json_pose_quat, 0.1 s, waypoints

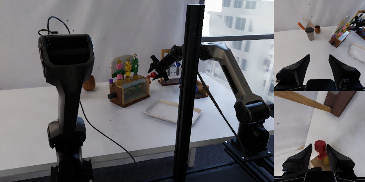R 612 -132 93, 60 37 -71, -61 -36 -71, 45. L 298 285 237, 75 -16 -65, -20 -98 1, 60. Camera -578 232 528, 90 -20 -40, -22 -98 0
{"right": {"position": [0.612, -0.132, 0.093], "rotation": [0.336, -0.805, 0.453, -0.185], "gripper": 0.045}, "left": {"position": [0.298, 0.285, 0.237], "rotation": [0.045, 0.903, -0.091, 0.418], "gripper": 0.060}}

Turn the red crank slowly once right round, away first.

{"right": {"position": [0.613, -0.137, 0.093], "rotation": [0.332, -0.806, 0.454, -0.184]}, "left": {"position": [0.298, 0.286, 0.237], "rotation": [0.047, 0.902, -0.097, 0.417]}}
